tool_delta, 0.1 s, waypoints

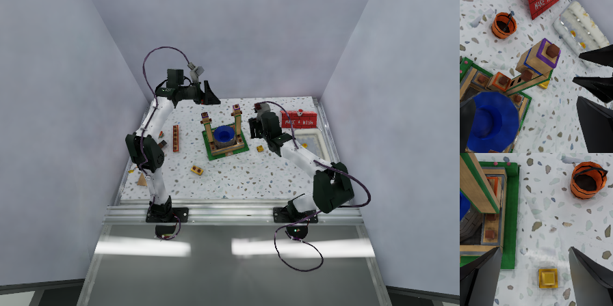R 98 744 585, -25 44 86, 96 -3 29, 57. L -108 638 672, 85 36 39, 53 -54 -65, 85. Camera 932, -4 86 51, 100 5 0

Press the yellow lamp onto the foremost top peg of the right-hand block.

R467506491505512501501 L500500500500500499501
